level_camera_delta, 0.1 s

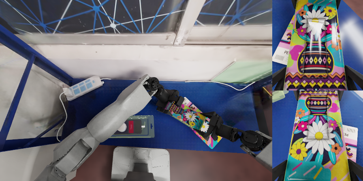R 292 698 40, -64 66 39, 53 1 85, 86. L 171 696 118, 63 66 -41, -54 -1 -84, 86. Camera 776, -4 96 29, 100 4 0

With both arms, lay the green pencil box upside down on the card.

R527499481501510499459 L534496494501510499459
